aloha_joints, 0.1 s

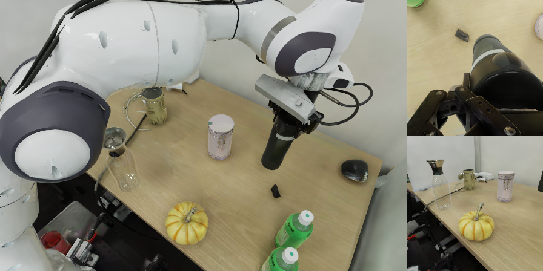R joints -10 23 -22 -80 12 103 -17, 611 -301 289, 2 3 -100, 30 95 3, 70. Camera 102 -364 779, 55 37 -75, 56 -83 0
[-0.176, 0.401, -0.385, -1.395, 0.205, 1.792, -0.300, 0.79]

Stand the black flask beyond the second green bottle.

[-0.280, 0.452, -0.414, -1.306, 0.200, 1.742, -0.405, 0.33]
